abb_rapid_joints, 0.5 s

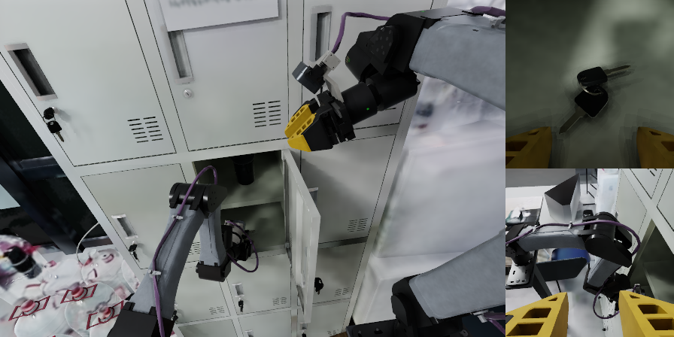R joints 5 74 84 -79 -64 -68, 216 -63 547, 8 91 -41, 100 -8 2, 30. L joints -17 164 56 75 5 2, 430 86 20, 78 -32 -54, -37 -93 2, 54. Camera -140 22 727, 83 -2 -56, -9 -99 -10
T_ROB_R: MoveAbsJ [4.9,73.8,83.6,-78.9,-63.8,-67.8], vmax, fine, tool0;
T_ROB_R: g_MoveTo 29.8;
T_ROB_L: MoveAbsJ [-16.9,163.9,55.7,75.4,4.7,1.8], vmax, fine, tool0;
T_ROB_L: g_MoveTo 53.7;

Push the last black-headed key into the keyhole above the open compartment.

T_ROB_R: g_MoveTo 29.5;
T_ROB_L: MoveAbsJ [-16.8,166.3,60.3,73.7,4.6,3.0], vmax, fine, tool0;
T_ROB_L: g_MoveTo 54.4;
